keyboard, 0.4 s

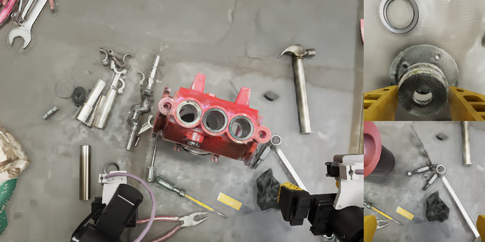R 280 494 -71, -3 89 45, 100 1 5, 94. L -110 762 -140, -2 98 20, 100 1 2, 47. Camera 808, 7 99 10, 100 -7 0

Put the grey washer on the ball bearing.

L> d1 f1 x5
